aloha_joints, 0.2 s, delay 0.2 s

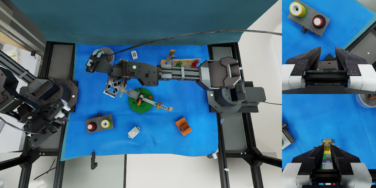R joints 0 38 -47 -8 77 23, 28 132 196, 14 35 -92, 92 -39 -1, 11. L joints -47 -42 43 -1 70 2, -156 330 205, -25 -23 -94, -66 75 -1, 28. Camera -167 21 772, 23 -2 -97, 0 -100 2
[-0.817, -0.731, 0.742, -0.013, 1.222, 0.033, 0.44, 0.001, 0.669, -0.820, -0.144, 1.349, 0.405, 0.18]

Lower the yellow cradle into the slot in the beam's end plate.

[-0.817, -0.731, 0.742, -0.013, 1.222, 0.033, 0.45, 0.000, 0.675, -0.745, -0.146, 1.298, 0.411, 0.01]
